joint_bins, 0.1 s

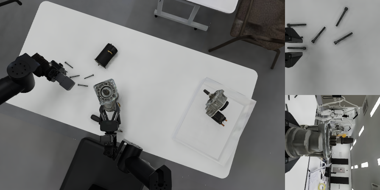R joints -43 -14 113 -68 -43 -42 -62, 435 67 117, 93 37 2, 37 -93 1, 48. L joints -58 52 -84 -74 -11 7 -65, 479 351 56, 0 0 -100, -96 29 0, 20. Camera 430 -98 1156, 9 4 -99, 36 -93 0

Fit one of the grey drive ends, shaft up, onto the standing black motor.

129 128 127 129 128 128 129 13 128 128 128 128 128 128 128 46
